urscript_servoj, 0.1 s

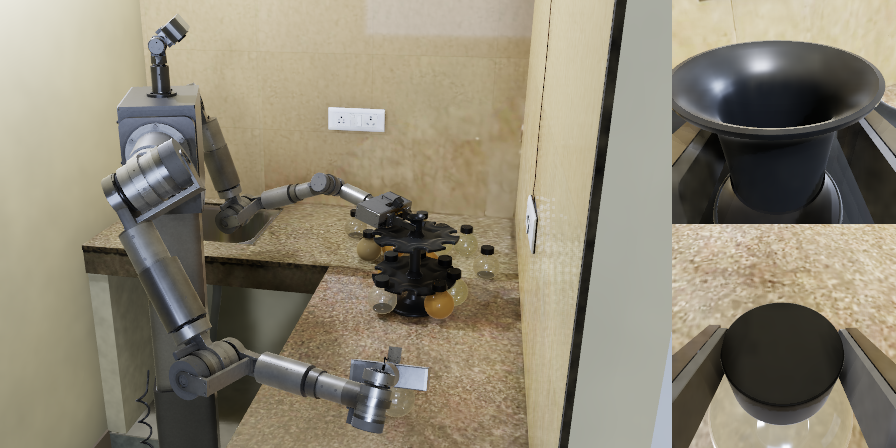R joints 119 -62 -62 -52 67 106 -98, 490 -453 102, 30 81 -50, 94 -35 0, 40. L joints -107 -92 124 -96 -33 33 24, 651 55 249, 64 -75 -16, -76 -65 -1, 38. Camera 178 -1766 933, 13 93 -34, 99 -14 0
servoj([2.0784, -1.0773, -1.0820, -0.9128, 1.1705, 1.8517, -1.7072]) # right
rq_move(127) # right
servoj([-1.8627, -1.6038, 2.1699, -1.6762, -0.5732, 0.5707, 0.4146]) # left
rq_move(135) # left

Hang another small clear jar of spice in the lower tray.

servoj([2.0823, -1.0764, -1.0753, -0.9464, 1.1780, 1.8692, -1.6770]) # right
rq_move(140) # right
rq_move(145) # left
